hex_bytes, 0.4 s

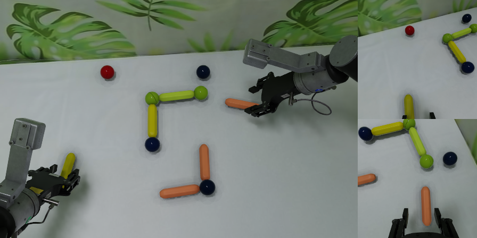R 168 759 401, -52 84 14, 25 0 97, 46. L -239 757 230, 18 78 60, 96 -1 -27, 41. Camera 830, 0 91 42, 100 0 0

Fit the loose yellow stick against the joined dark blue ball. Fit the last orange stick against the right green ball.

7DB87A8088317DA7D15967D177A81C86681378568A
